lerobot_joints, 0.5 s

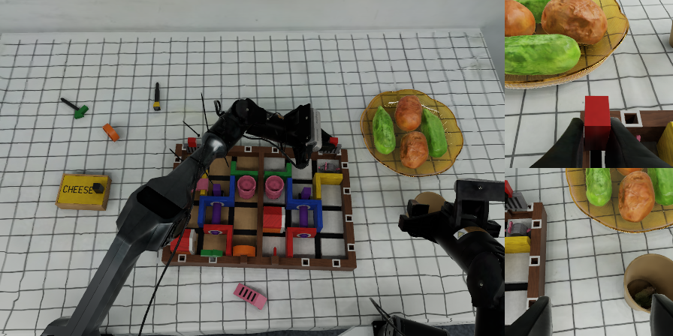R joints -17 41 -43 10 55 -13, 205 -322 240, 67 -7 -74, -11 -99 1, 53. L joints -34 155 -140 -68 57 89, 411 -203 92, -7 -90 -44, -100 8 -1, 12. Camera 0 -2 866, 42 -3 -91, -4 -100 2
{"right_j1.pos": -16.6, "right_j2.pos": 41.4, "right_j3.pos": -42.8, "right_j4.pos": 10.0, "right_j5.pos": 54.6, "right_j6.pos": -13.5, "right_grip.pos": 52, "left_j1.pos": -34.0, "left_j2.pos": 154.8, "left_j3.pos": -139.9, "left_j4.pos": -68.0, "left_j5.pos": 57.3, "left_j6.pos": 89.2, "left_grip.pos": 12}

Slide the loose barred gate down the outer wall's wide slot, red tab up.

{"right_j1.pos": -16.6, "right_j2.pos": 41.4, "right_j3.pos": -42.8, "right_j4.pos": 10.0, "right_j5.pos": 54.6, "right_j6.pos": -13.5, "right_grip.pos": 53, "left_j1.pos": -34.3, "left_j2.pos": 155.9, "left_j3.pos": -137.9, "left_j4.pos": -70.7, "left_j5.pos": 55.0, "left_j6.pos": 92.6, "left_grip.pos": 0}
